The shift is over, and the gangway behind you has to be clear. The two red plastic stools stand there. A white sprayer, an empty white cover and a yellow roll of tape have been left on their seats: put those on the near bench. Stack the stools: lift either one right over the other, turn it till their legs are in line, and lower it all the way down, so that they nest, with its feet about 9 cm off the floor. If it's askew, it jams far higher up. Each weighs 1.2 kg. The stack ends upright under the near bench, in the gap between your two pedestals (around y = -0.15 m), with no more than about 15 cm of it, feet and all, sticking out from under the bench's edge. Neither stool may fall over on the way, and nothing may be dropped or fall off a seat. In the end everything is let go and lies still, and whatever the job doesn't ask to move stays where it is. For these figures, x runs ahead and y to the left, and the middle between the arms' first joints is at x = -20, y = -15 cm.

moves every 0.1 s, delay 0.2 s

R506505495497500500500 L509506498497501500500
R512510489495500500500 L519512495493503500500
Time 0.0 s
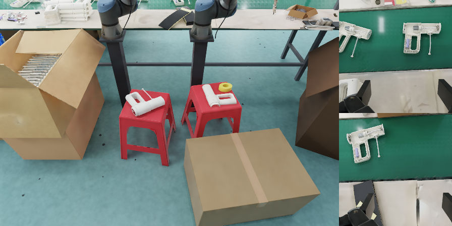C547 R570573693501588547600501496087 L385569697500587550600502496087

R522518480491499500500 L535524490488505500500
R527522474489499500500 L544530487485506501500
R534530466486498500500 L555537483483507501500
R536534462485499501500 L558540480482508502500
R538536458485498501500 L560542475483508502500
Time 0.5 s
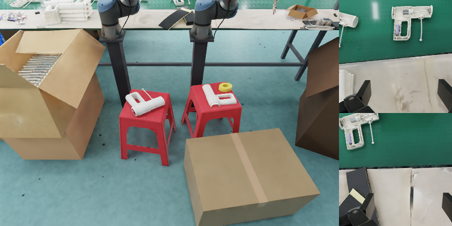C547 R578579686501593537600500497087 L398577693502593536599502490087

R537536456486499500500 L560542473485508502500
R536536454488498500500 L558542470487507502500
R534537453489498500500 L557542468489507502500
R533537452491498500500 L556541465491507502500
R531537452491498500500 L555541464493508501500
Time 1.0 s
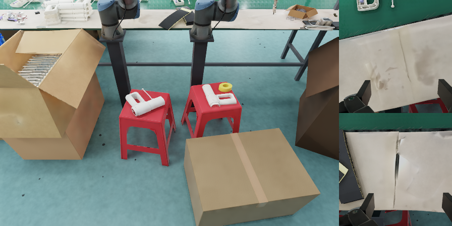C547 R595595666500599516600500500087 L425595682502599513597501477087

R529536451493499500500 L553540461494507501500
R528536450494499500500 L552540459496507501500
R526537449496499499500 L551539457497507501500
R525536448497498499500 L549540456499507501500
R522536447 L546539453499507501500
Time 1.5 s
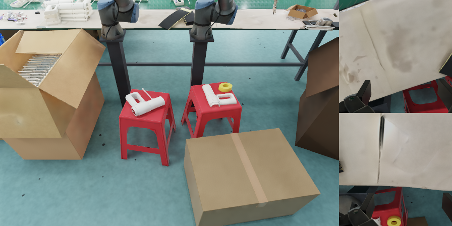C547 R608611645500600504600500502087 L449613664501600503594500467087

R521536446499498500500 L544539450500507500500
R517536446 L540538447500508500500
R515536446499498500500 L538539445500507500500
R511536445 L533538441499508501500
R509537444499498500500 L529538439499508500500
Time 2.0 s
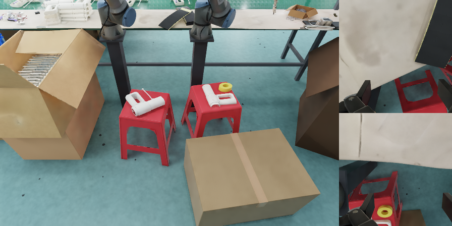C547 R618628621500600502600500505087 L470631642501600502590500456087

R504537443499498500500 L523537436499508500500
R501537443 L519536435500508500500
R496536443500498500500 L514534432500508501500
R492535443 L510533431500508501500
R486534444501497500500 L504532430499508501500
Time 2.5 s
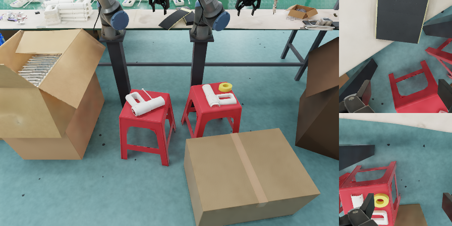C547 R621644595500600501600500508087 L481647614501600501584500445087

R483534444 L500531429499508500500
R479534445501497500500 L496530428499508500500
R476533446 L495530428499508500500
R473533448501498501500 L494531429499508501500
R472533449501498501500 L493532430500508501500
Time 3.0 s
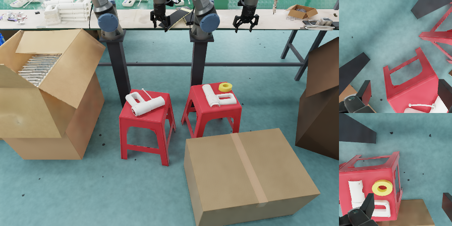C547 R614660570500600502599500511087 L483661582500600500576500435087

R471535451502497501500 L492533430500508501500
R470536452 L492533431500508500500
R468539455502498500500 L490534432500508500500
R467540457502498500500 L489536432500508500500
R465543462504498501500 L487538434500508500500
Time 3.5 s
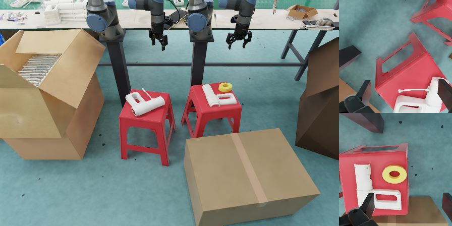C547 R601675547499600504599500515087 L479676551499600500568500426087

R464545466504498501500 L485540436500508499500
R463548472504498501500 L483542438500507499500
R462549475504498500500 L482543438500507499500
R462550479503499500500 L482545440501506500500
R462550480503500500500 L482547442501506500500
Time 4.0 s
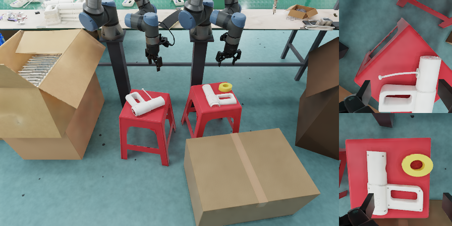C547 R585695531498600509598500518087 L473694522500600500558500419087

R466544485 L484545450500504500500
R470538487 L486542456
R478528492 L490532468
R483522494 L493525476500501500500
R492511497 L496512489
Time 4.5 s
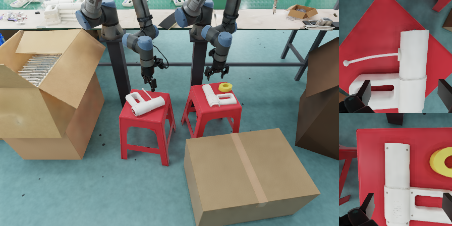C547 R570715524498599512598500519087 L466713499500600500553500415087

R496504498 L498505494
hold
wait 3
R502509498 L502509498
R503518496 L504518496
R504531496 L505531494
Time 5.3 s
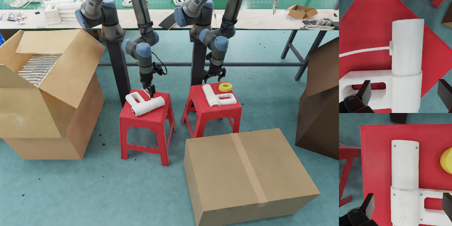C547 R567719523498599512598500519087 L464718494500600500552500415087

R504537497 L506537493500501500500
R502540500 L503540496
R500538503 L502538498
R499531504 L500531500
R500525504 L500526500
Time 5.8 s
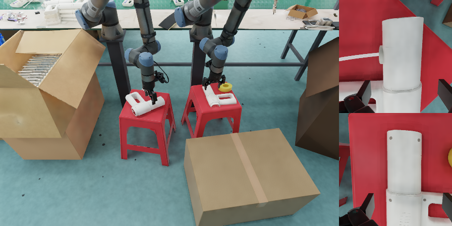C547 R569733521498599512598500518087 L466732492500600500551500414087

R500520503 L499521500
R500518503 L499519500
R500512502500501500460 L500512500500500500460
R500506501500501500460 L500506501500500500460
R500501501500501500460 L500501500500500500460
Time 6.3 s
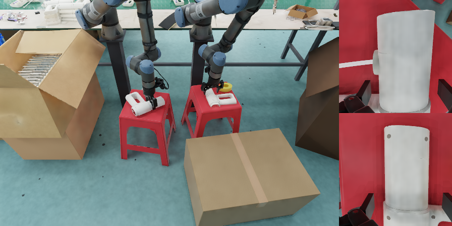C547 R568743523498599512598500518087 L466742492500600500551500414086

R500501501500500500465 L500501500500500500466
R500501501500500500475 L500501501500500501470
R500501501500500500475 L500501501500500501470
R500489501500500500475 L500489501500500501470
R500477501 L500477501
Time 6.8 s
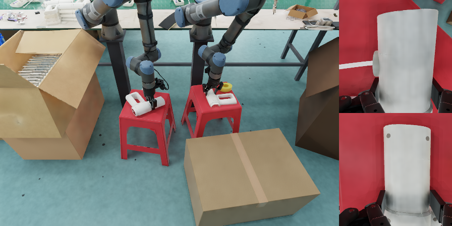C547 R568744523498599512598500517060 L466743492500600500551500414065

R500465501 L500465500
R500464500 L501464500
R500476500 L501476500
R500490500 L500489500
hold
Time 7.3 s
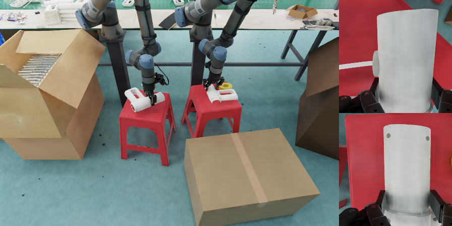C547 R568733523498599512598500518060 L466732492499600500551500414065

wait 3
R500489501 L500490501
R501477501 L501480501
R508458503 L502464508
R514449505500499500490 L504456515
R525441510500498500490 L506449528
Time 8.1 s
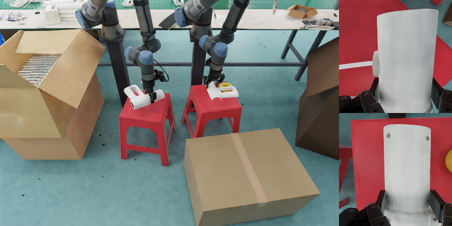C547 R568727523498599512598500517060 L466726492499600500551500414065

R531439512500497500490 L508449536
R539439516500497500490 L510451545
R542440517500496500490 L511453548
R546443521500496500490 L512456553500500499490
R547444523499496499490 L512458555
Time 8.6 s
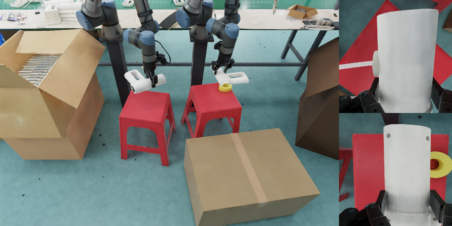C547 R581701528497599512598500521060 L469705507499600500551500414065

R547447530499496499490 L512460558
R546448535500496499490 L511461559
R543452543500496500490 L510463561
R541454548500496500490 L510464561
R537460555500496500490 L509466562
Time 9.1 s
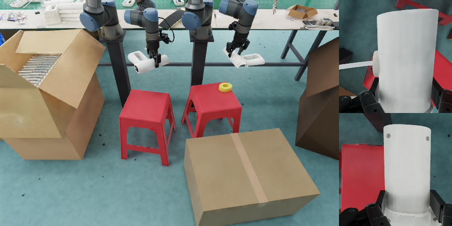C547 R601677541496599512596500527060 L474686532500600500551500414065

R535462558500496499490 L508467563
R531467563500496499490 L506469565
R529468565500496500490 L505470565
R525472567501496500490 L504473566
R524473568501496500490 L503474566
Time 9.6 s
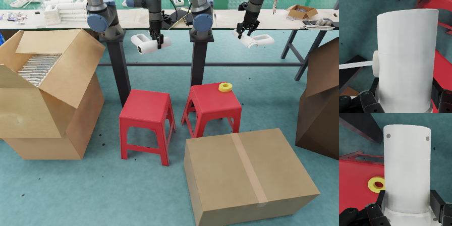C547 R616660567496599511594500533060 L477671560500600500551500414065

R521477571501496500490 L502476567
R520478572500496500490 L501477567
R516481573500496500490 L500478568
R514482573500496500490 L499478569
R511486575500496500490 L497479569
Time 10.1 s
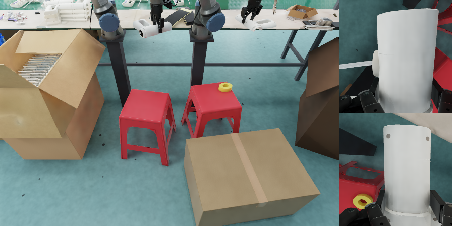C547 R626649598495599512592500539060 L478660590500600500551500414065

R509488576500496500490 L495480569
R505492577500496500490 L492482569
R502494577500496500490 L490483569
R497499576500495500490 L486485569
R495502576500495499490 L483486568
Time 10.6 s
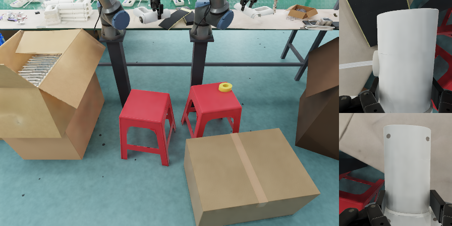C547 R630644632494599511589501545060 L476651621500600500551500414065

R494508571500496499490 L480493566
R494512567500497500490 L479498562
R494520555500497500490 L482510553
R494524549500497500490 L484517546
R495529537 L489527532
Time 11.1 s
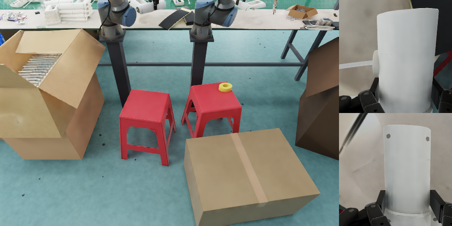C547 R628647664494599510586500550060 L467648650500600500551500414065

R497531530500498500490 L491530523
R499531519 L495531513
R499531513 L497529509
R499528507 L498527504
R499526505 L499525502
